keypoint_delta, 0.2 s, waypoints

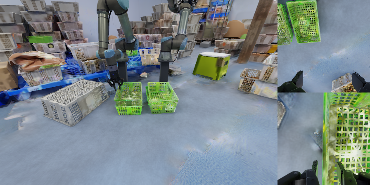R -196 458 908, 10 100 0, 100 -10 0, 37. L 327 -94 980, -2 89 -46, 100 -2 -8, 87. Camera 626, -1 48 88, 100 3 0

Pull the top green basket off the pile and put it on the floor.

R500485499494500501503500501
